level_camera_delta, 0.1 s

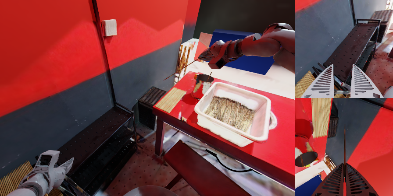R 318 253 701, -24 46 86, -73 -67 16, 3. L -391 580 251, -25 68 69, 95 31 4, 54. Base. Camera 642, 0 63 78, 100 0 0

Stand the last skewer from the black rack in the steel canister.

R597439484507511466497 L500500500500500500502 B500500500
